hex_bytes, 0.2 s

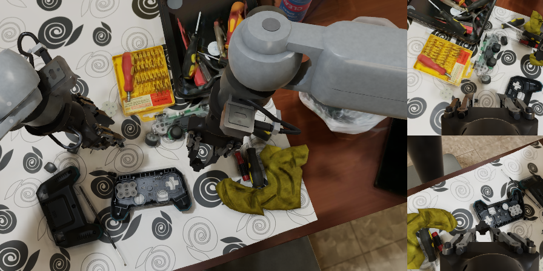R -8 886 131, -27 90 -34, -96 -22 19, 26. L -156 882 185, 38 93 3, 54 -20 -82, 41. Camera 999, 0 98 20, 100 0 0

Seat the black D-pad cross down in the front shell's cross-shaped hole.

7FF7F480986C78377FC6A7F277C84D85576C8348B7
